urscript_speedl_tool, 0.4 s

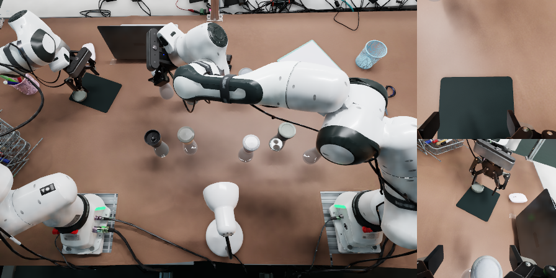R -233 774 534, -71 68 19, -1 -28 96, 89. L -528 941 575, 26 96 -12, -36 -2 -93, 89. Camera 1044, -2 95 32, 100 2 0

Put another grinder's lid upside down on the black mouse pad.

speedl(in_tool([-0.052, 0.022, -0.009, 0.06, -0.03, 0.18]), a=5) # right
rq_move(0) # right
speedl(in_tool([0.127, -0.069, 0.033, 0.04, 0.40, -0.04]), a=5) # left
rq_move(1) # left
